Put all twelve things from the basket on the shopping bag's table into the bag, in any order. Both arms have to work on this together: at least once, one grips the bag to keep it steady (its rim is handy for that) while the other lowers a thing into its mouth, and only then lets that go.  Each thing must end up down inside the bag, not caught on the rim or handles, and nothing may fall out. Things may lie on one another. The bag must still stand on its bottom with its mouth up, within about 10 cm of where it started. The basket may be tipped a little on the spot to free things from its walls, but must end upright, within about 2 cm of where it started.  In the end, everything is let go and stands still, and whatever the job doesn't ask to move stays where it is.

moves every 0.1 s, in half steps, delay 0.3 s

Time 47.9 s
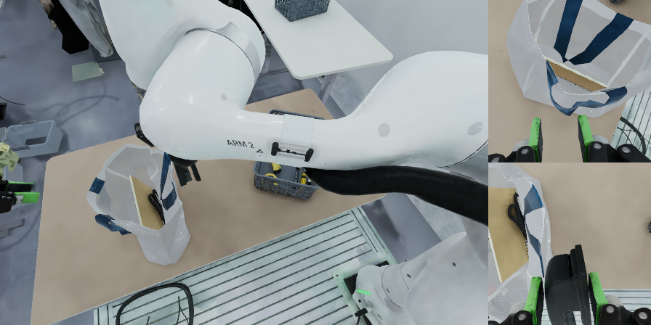C558 R457607326482597515591511539039e580564280 L387610300547580537577483438033e389564160

R454508486504494501490
R434520471506492500490
R457514489
R477526504496500499490
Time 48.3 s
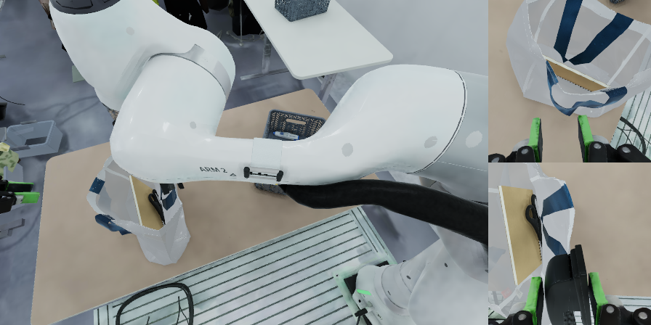C558 R448609322481597517590510542039e573568282 L387610300547580537577483438033e389564160

R484544502488500497490
R469566496486498498490
R478540502491500501490
R487532501491500501490
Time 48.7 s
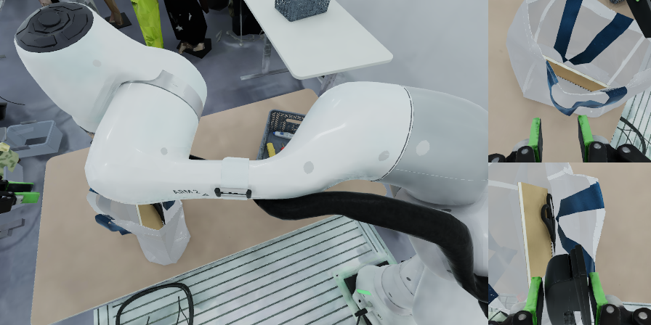C558 R439617318482597514589510544039e566574284 L387610300547580537577483438033e389564160

R491544501490500498490
R483572504486498497490
R484548507491498501490
R487534506491500501490
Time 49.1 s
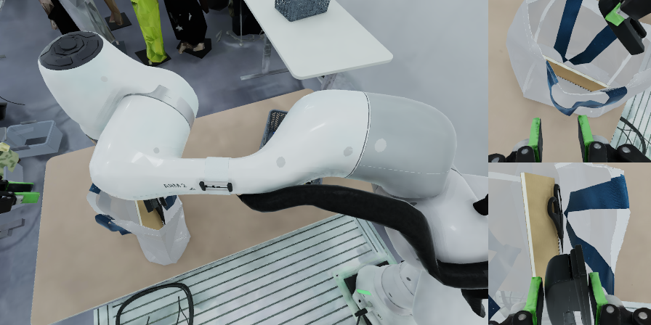C558 R436627318483598507589512544039e562578287 L387610300547580537577483438033e389564160

R491542501490500498490
R484566502486498497490
R484548507491498501490
R490526504493500501490
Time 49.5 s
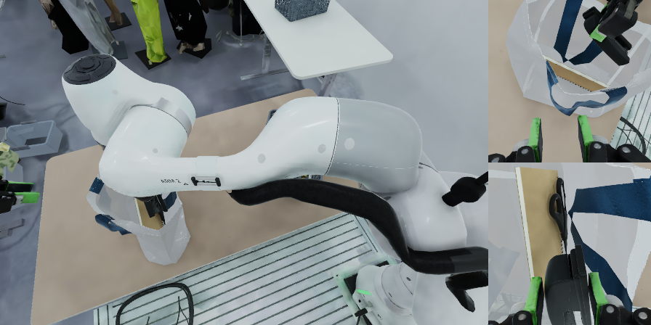C558 R433639318484599499589514544039e558583290 L387610300547580537577483438033e389564160

R494520500494500500490
R492532503492500499490
R491528505
R494514504496500500490
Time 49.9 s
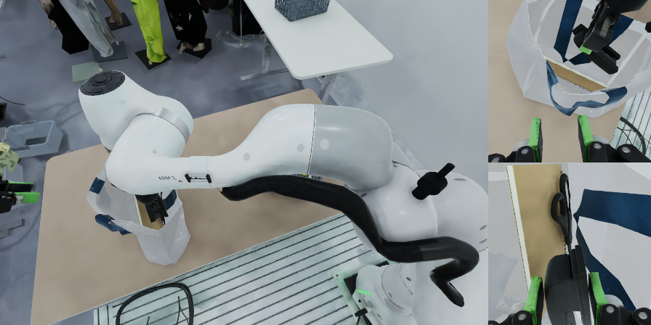C558 R430647318484599494588517544039e556587292 L387610300547580537577483438033e389564160

R497508501
R497512503
R497512503496500499490
R495510502
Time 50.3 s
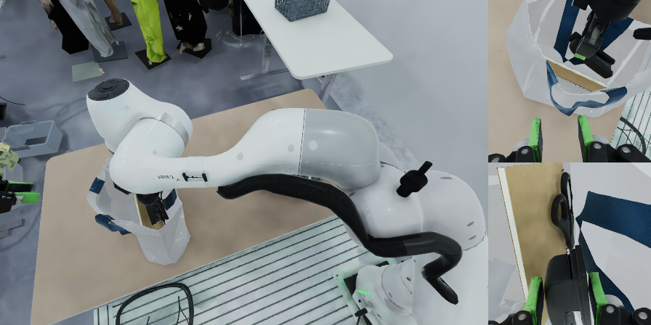C558 R429653318485598490588518544039e554591294 L387610300547580537577483438033e389564160

R496510505496500500490
R499506504
R499500504
R500498504
